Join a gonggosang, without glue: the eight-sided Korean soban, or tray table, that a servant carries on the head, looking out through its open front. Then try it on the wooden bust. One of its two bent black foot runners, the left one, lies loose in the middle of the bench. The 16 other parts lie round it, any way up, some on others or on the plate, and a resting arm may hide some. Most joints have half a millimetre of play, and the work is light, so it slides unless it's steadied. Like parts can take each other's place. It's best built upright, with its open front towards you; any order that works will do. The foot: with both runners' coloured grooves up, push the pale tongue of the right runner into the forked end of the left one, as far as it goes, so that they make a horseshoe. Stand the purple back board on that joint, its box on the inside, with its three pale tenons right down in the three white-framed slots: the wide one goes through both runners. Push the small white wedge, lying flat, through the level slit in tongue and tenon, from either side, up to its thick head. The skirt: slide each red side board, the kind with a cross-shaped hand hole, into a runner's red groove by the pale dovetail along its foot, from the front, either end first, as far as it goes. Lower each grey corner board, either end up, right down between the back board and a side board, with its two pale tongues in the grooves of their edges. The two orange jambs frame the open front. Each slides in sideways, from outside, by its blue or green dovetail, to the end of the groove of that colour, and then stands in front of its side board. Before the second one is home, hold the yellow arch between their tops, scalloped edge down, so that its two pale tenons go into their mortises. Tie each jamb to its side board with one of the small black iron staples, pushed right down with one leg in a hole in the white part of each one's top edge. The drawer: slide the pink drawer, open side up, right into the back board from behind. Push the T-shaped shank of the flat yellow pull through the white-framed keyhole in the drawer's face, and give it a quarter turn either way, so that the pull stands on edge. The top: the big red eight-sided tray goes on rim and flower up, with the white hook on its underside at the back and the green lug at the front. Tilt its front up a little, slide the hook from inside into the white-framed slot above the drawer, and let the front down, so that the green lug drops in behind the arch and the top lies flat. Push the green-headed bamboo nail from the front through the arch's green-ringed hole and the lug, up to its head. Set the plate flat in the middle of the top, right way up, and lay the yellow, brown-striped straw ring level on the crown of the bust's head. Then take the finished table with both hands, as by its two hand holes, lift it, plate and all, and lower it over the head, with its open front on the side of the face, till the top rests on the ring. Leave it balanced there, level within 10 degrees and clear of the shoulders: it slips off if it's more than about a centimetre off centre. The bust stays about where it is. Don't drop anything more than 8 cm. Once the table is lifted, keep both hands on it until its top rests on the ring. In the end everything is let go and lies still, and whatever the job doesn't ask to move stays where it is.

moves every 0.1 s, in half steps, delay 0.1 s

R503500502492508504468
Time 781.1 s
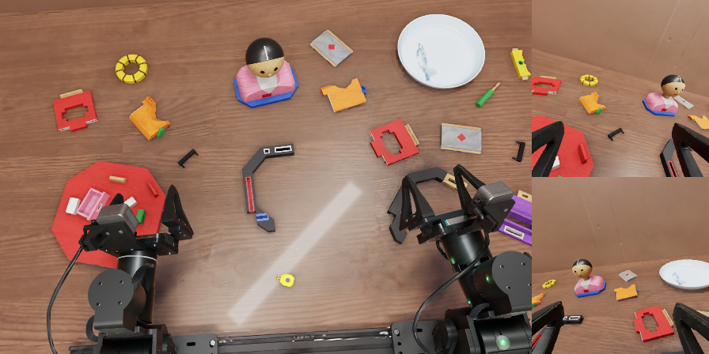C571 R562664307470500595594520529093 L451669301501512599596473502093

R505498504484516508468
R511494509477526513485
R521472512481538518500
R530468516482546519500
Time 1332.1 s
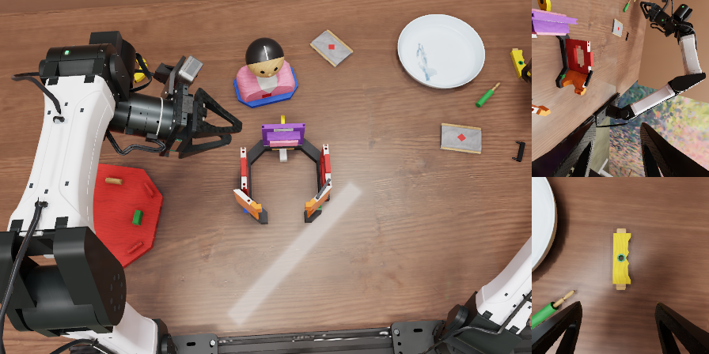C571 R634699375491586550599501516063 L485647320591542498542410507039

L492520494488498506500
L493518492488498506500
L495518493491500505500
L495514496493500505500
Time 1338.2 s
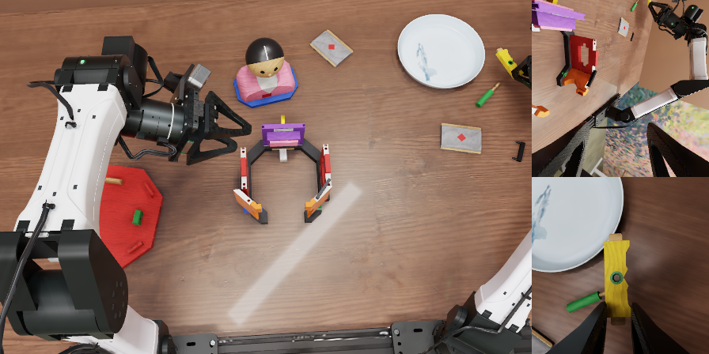C571 R621696373471586542590510542022 L488651319590544498543411514050

R411430460515462507490
R405432455514462508490
R404434454514462508490
R404438454514462508490
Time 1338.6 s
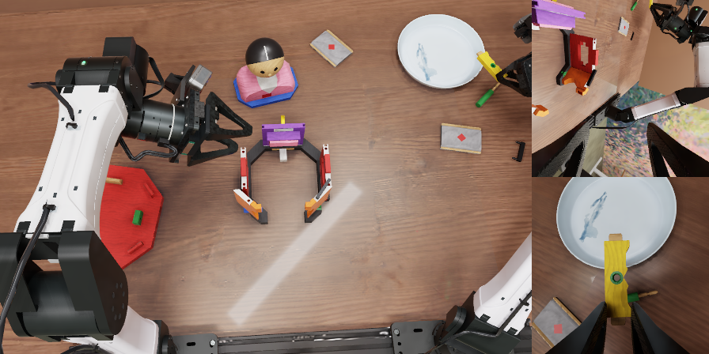C571 R611691368462584539583511555022 L488651319590544498543411514050

R405440453514464508490
R405444453513466510490
R405446450513466510490
R406448448513468510490
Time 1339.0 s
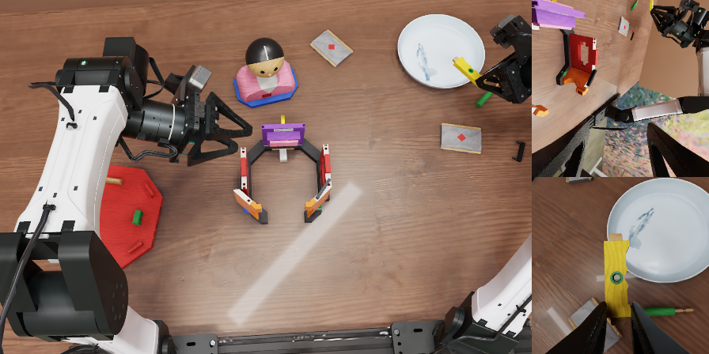C571 R596685362452581534571512569022 L488651319590544498543411514050

R406450448513468510490
R405450445511468512490
R407454447511470512490
R407456447511470512490
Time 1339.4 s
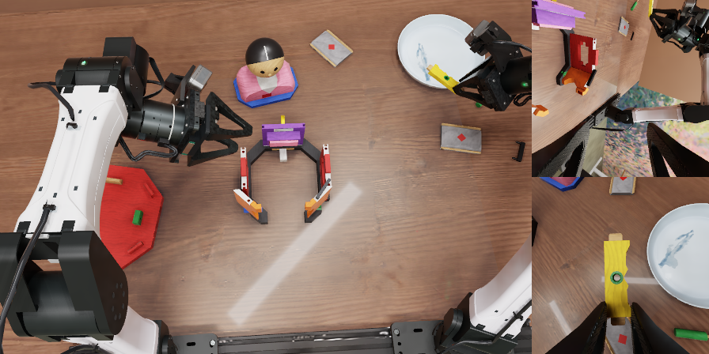C571 R583681356445578529560513579022 L488651319590544498543411514050

R407458444511470512490
R408458442510472513490
R408458442510472513490
R409460441510472513490
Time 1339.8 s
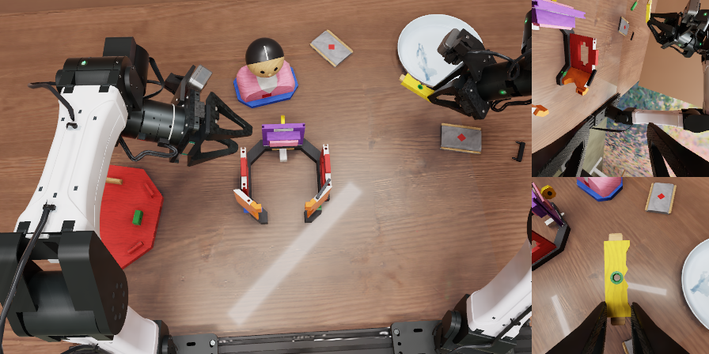C571 R570677350439576523548513587022 L488651319590544498543411514050

R411462442509472515490
R411462442509472515490
R410462443512472514490
R413462446512472514490
